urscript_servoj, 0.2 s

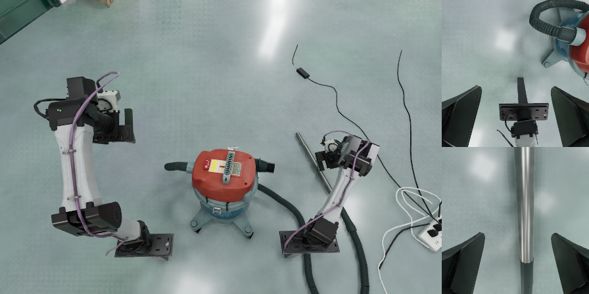R joints -34 161 103 -18 -16 -43, 417 -559 118, 35 9 -93, 21 -98 -2, 83. L joints 10 85 110 -87 6 9, 276 347 637, 47 -3 -88, -1 -100 3, 87. Camera -155 14 1260, 53 0 -85, -2 -100 -1
servoj([-0.5882, 2.8018, 1.7903, -0.3080, -0.2743, -0.7560]) # right
rq_move(11) # right
servoj([0.1817, 1.4907, 1.9214, -1.5206, 0.1116, 0.1531]) # left
rq_move(0) # left

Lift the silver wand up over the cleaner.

servoj([-0.5839, 2.8045, 1.8128, -0.2998, -0.2946, -0.7628]) # right
rq_move(8) # right
